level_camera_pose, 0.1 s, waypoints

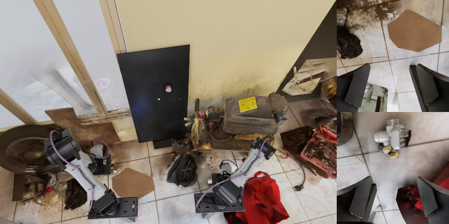R 290 1286 297, -2 90 43, 100 1 3, 87. L -398 1119 347, -1 91 41, 100 -1 4, 87. Camera 1443, -2 84 54, 100 2 0
R572822324498590543600501503087 L401780337499591541600499504087

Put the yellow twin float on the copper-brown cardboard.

R572824324497589546600501504087 L401780336499592540600499504087
